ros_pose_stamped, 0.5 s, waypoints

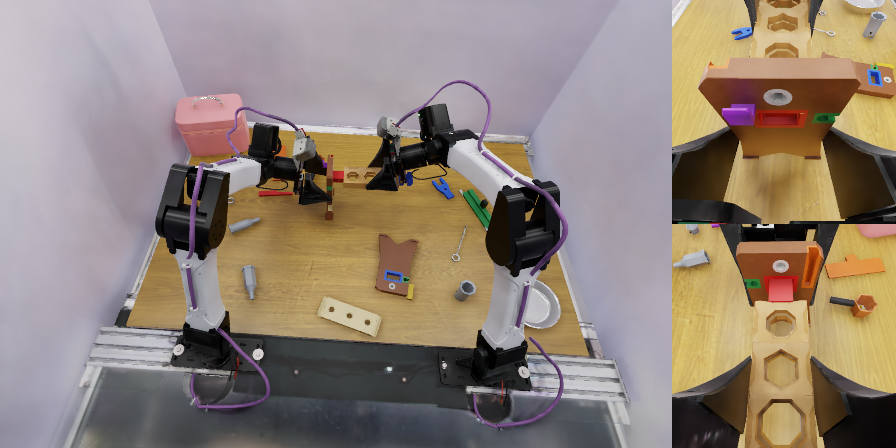R 412 -26 171, -2 93 -36, 100 2 -1, 54. L 410 77 132, 2 -98 -17, -100 -3 1, 82. Camera -171 36 843, 54 2 -84, 6 -100 2
right_pose: {position: {x: 0.4125, y: -0.0263, z: 0.1711}, orientation: {x: -0.579, y: -0.587, z: -0.394, w: 0.406}}
right_gripper: {position: 0.0540}
left_pose: {position: {x: 0.4102, y: 0.0772, z: 0.1319}, orientation: {x: 0.550, y: -0.532, z: 0.458, w: 0.452}}
left_gripper: {position: 0.0819}

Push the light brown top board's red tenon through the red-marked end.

right_pose: {position: {x: 0.4101, y: -0.0269, z: 0.1699}, orientation: {x: -0.580, y: -0.584, z: -0.393, w: 0.410}}
right_gripper: {position: 0.0130}
left_pose: {position: {x: 0.4092, y: 0.0754, z: 0.1318}, orientation: {x: 0.549, y: -0.534, z: 0.457, w: 0.452}}
left_gripper: {position: 0.0406}
